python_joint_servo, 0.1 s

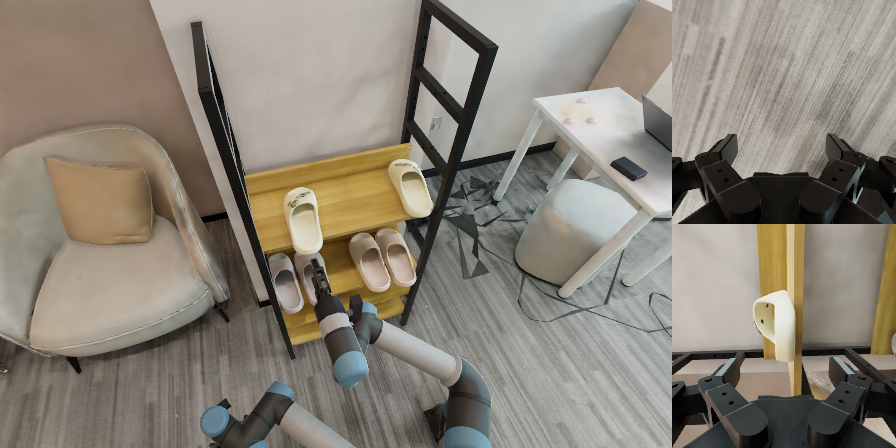R joints -124 -81 54 -152 -143 92, 370 186 873, 100 5 -2, -2 0 -100, 85. L joints -140 -117 116 -89 -90 17, 142 545 323, 0 0 -100, 40 -92 0, 85. Camera -141 278 1714, 60 -18 -78, -29 -96 0
right.servo_j([-2.169, -1.411, 0.950, -2.647, -2.500, 1.599])
right.gripper.move(0.085)
left.servo_j([-2.441, -2.040, 2.019, -1.545, -1.571, 0.292])
left.gripper.move(0.085)

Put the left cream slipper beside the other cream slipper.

right.servo_j([-2.167, -1.406, 0.946, -2.644, -2.501, 1.599])
